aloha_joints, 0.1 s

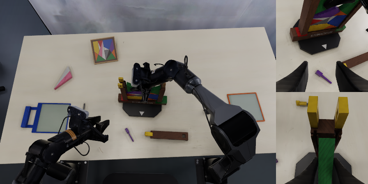R joints 30 106 -79 45 51 -80, 322 22 179, 6 64 -76, 100 -9 0, 16. L joints -19 42 -28 -32 39 15, 172 139 219, 53 -55 -64, -46 -83 33, 34. Camera 7 6 907, 37 0 -93, -3 -100 -1
[-0.337, 0.727, -0.490, -0.563, 0.678, 0.254, 0.34, 0.528, 1.855, -1.375, 0.785, 0.891, -1.390, 0.16]

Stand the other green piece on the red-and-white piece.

[-0.337, 0.727, -0.490, -0.563, 0.678, 0.254, 0.35, 0.532, 1.859, -1.380, 0.791, 0.886, -1.390, 0.00]
